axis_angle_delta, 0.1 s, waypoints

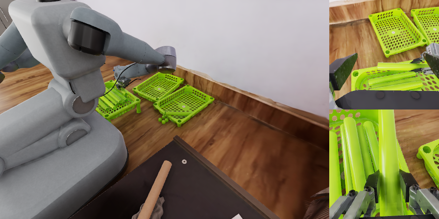R 340 214 167, 27 58 -77, 94 -31 10, 29. L 304 325 381, 79 -23 -57, -28 -96 -1, 101. Camera -249 -723 866, 58 49 -66, 64 -77 0

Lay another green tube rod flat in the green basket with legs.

right position: -0.9 2.9 -1.0; rotation: 0.10 -0.11 0.99 7.0; gripper: 0.0
